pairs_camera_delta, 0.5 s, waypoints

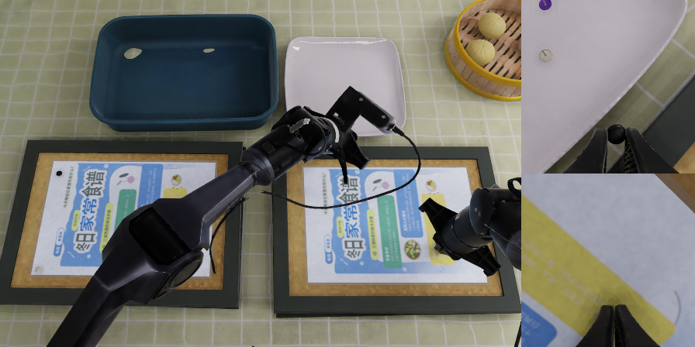R 307 120 851, 0 33 94, 66 71 -25, 0. L 153 -64 919, 42 -3 91, 69 66 -30, 9. Camera 866, 0 -41 -91

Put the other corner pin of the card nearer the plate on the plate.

R: position x=+0 y=+3 z=+4 rotation rx=-1.0 ry=+0.0 rz=+0.6 | L: position x=+22 y=-53 z=+17 rotation rx=+10.9 ry=+8.7 rz=-6.3 grip=-9
